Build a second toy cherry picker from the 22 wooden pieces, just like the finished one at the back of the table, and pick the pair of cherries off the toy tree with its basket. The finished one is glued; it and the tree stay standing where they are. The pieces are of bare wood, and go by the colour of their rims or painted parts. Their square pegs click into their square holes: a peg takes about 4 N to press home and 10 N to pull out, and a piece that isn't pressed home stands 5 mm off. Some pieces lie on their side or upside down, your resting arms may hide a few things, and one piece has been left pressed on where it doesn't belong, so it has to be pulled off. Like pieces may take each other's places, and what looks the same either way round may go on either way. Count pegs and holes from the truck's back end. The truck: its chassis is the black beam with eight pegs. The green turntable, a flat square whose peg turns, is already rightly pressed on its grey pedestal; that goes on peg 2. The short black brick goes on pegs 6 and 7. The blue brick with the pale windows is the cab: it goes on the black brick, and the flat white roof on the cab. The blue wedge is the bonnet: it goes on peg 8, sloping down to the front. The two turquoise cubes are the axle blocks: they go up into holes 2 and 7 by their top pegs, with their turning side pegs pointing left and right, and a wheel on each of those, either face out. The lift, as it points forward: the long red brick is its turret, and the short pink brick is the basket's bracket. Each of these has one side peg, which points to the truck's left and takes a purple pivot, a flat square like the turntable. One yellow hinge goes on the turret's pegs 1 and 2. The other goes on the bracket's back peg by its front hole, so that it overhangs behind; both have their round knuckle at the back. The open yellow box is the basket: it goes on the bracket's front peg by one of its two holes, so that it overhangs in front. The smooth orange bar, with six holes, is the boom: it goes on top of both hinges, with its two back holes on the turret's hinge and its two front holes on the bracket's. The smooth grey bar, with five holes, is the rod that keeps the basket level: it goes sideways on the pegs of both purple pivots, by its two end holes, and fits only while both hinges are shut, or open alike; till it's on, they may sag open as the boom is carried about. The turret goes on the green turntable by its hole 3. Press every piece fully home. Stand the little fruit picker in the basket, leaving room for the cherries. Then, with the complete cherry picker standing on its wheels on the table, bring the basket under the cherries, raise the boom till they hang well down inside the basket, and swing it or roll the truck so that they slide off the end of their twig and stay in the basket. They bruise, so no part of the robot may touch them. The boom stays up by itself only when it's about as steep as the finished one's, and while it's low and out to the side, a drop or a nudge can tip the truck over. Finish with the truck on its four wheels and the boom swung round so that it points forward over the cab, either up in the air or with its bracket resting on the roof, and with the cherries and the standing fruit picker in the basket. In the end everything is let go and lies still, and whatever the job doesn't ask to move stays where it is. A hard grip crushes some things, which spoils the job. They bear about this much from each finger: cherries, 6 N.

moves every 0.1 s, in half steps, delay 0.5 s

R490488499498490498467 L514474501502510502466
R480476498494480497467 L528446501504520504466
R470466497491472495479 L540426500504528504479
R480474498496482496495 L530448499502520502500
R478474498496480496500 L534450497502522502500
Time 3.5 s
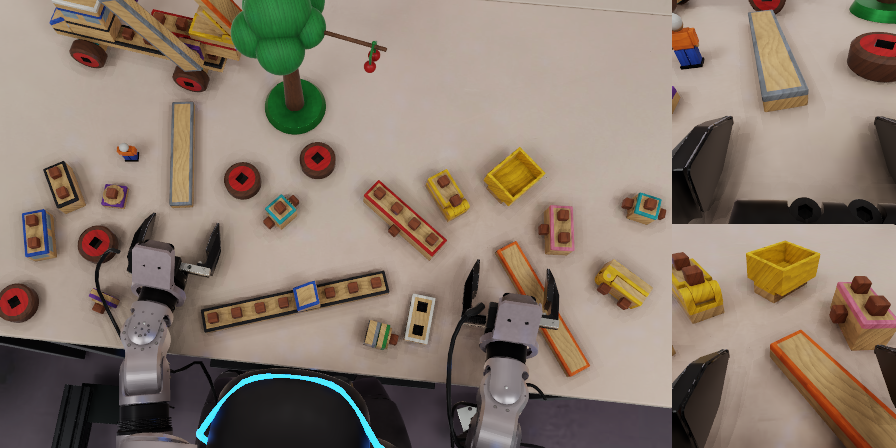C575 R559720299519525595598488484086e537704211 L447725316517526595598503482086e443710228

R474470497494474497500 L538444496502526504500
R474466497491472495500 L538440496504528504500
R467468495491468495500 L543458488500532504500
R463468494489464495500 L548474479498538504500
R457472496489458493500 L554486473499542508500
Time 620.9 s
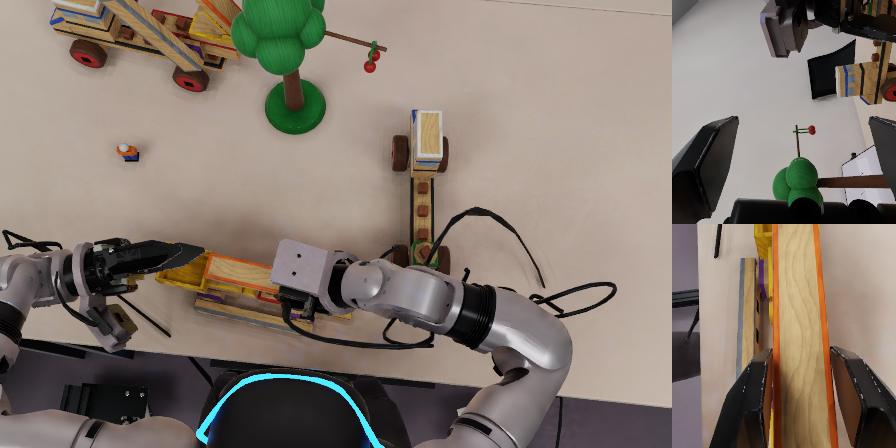C575 R481709289430569516522500598031e551676267 L460682290598487516510598519079e413662251

R510482501465500508490 L502530441460504478500
R504484502477500506490 L503526447460504480500
R502490500488500505490 L505520453462506480500
R498494496 L506518459462506482500
R496494498 L506520463460506484500
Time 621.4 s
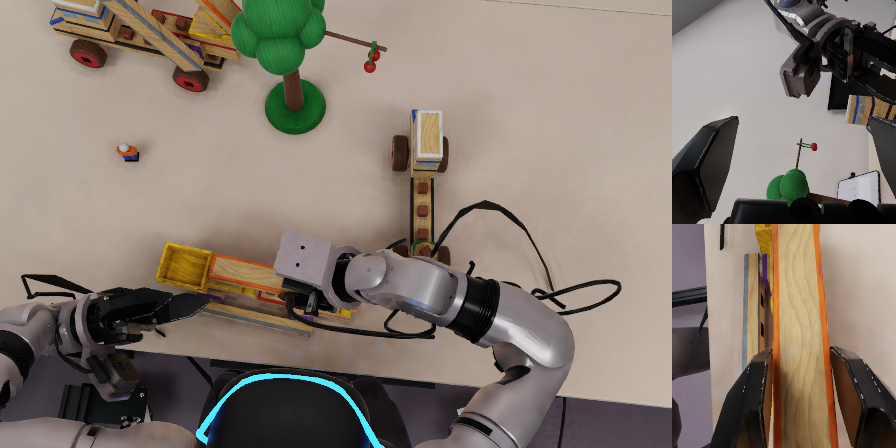C575 R483708289430571508522511597031e551675268 L459687277594470517530595502079e412663247

R496494498 L507522471456504486500
R496496498 L508524475453504489500
R496496498 L508528481447502491500
R498496498 L509530485447502491500
L509530485445500491500e502522480
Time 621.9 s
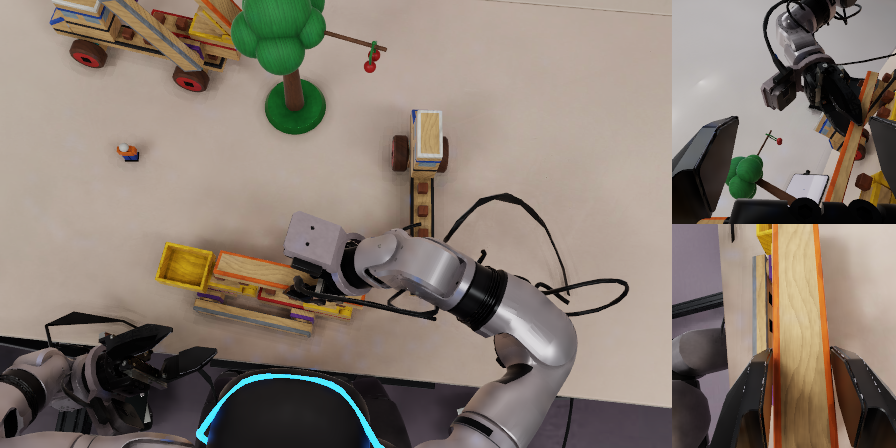C575 R484706290429570501522522595031e551673269 L459692267589463527543586474079e411669242

L509528485447502493500e502520478
L509524489449500493500
L510520495451500491500
L512524497447498489500
L512524501447496489500
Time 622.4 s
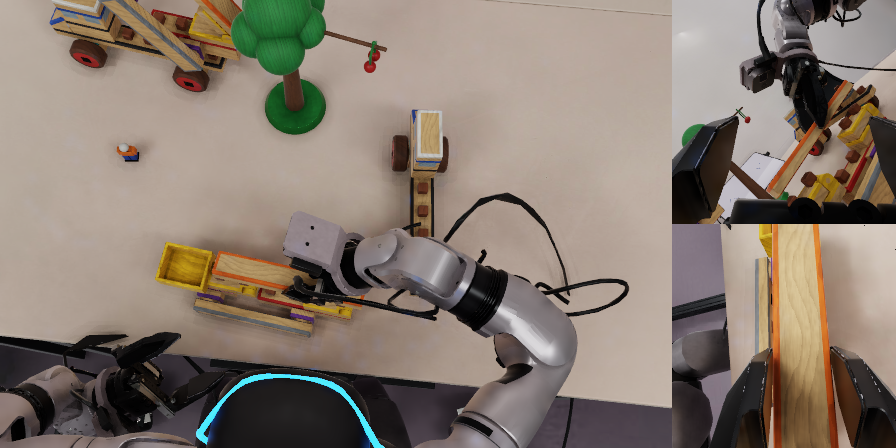C575 R483706289428569500522522595031e551673269 L461697264587467537549570447079e411673240

L513524509447492491500
L513524513445490491500
L513522513449490491500
L511520509453492493500
L509520505461494494500
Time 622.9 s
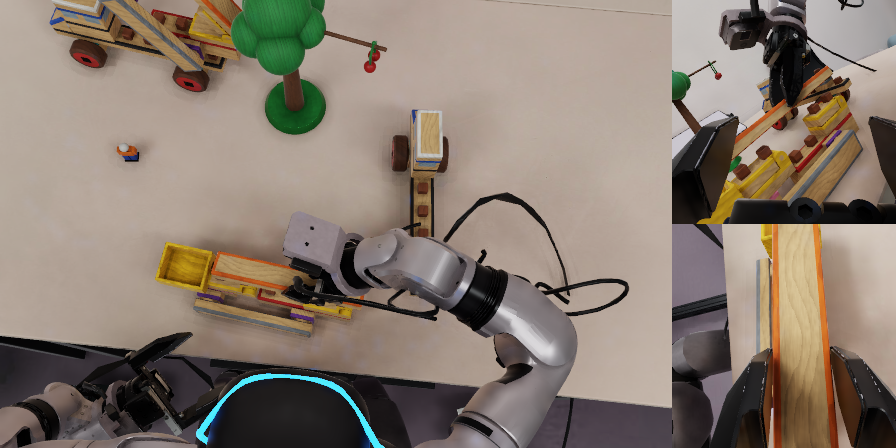C575 R483706289428569500522522595031e551673269 L463702265585477548553545428079e412676238

L506514497471496495500
L506514495476496496500
L508514497473496495500
L508514501471496495500
L508516501469496495500
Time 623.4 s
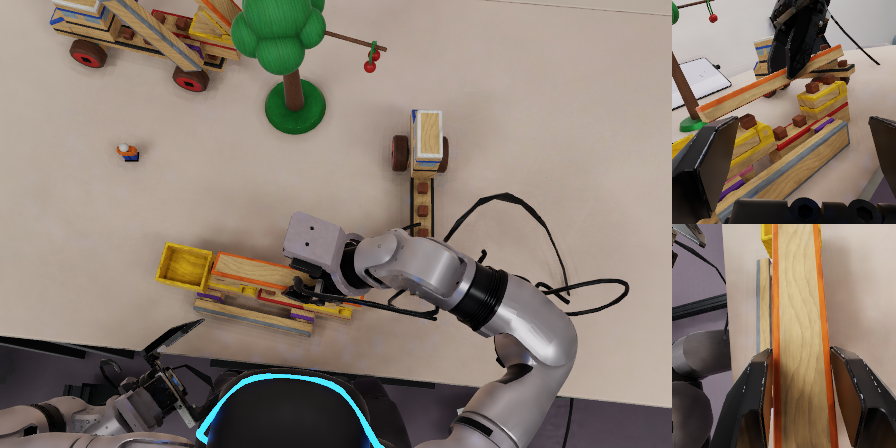C575 R483706289428569500522522595031e552673269 L466705270580489558559520422079e412676241

L506512495478498498500
L503510490486500499500
L503506486492502499500
L503504486494502499500
L503504486494502499500
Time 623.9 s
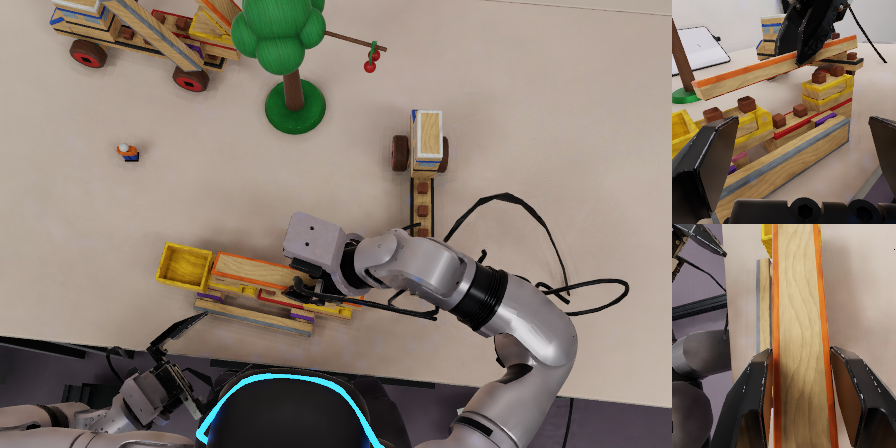C575 R483706289428569500522522595031e552673269 L467707272578496563563507423079e412676242

L505504485494502499500
L503502490494502499500
L503502492
L502502496
hold
